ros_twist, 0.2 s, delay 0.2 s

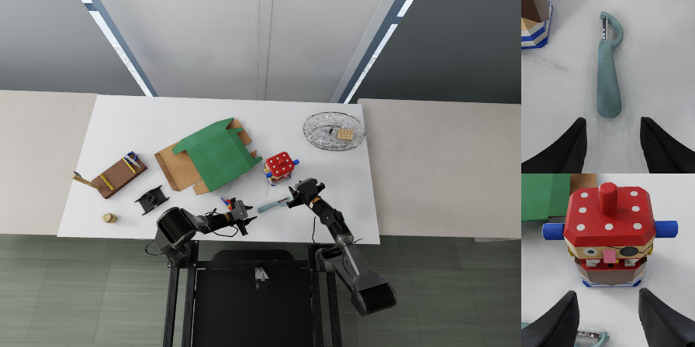R 268 -164 173, 64 41 -65, 52 -85 -2, 46. L 175 14 41, 32 -75 -58, -92 -38 -1, 42. Camera 0 0 1108, 32 -2 -95, 3 -100 3

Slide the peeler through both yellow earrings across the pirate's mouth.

right_twist: {linear: {x: 0.000, y: 0.000, z: 0.000}, angular: {x: 0.00, y: 0.00, z: 0.00}}
right_gripper: {position: 0.045}
left_twist: {linear: {x: 0.022, y: -0.040, z: -0.043}, angular: {x: 0.00, y: 0.00, z: 0.00}}
left_gripper: {position: 0.042}
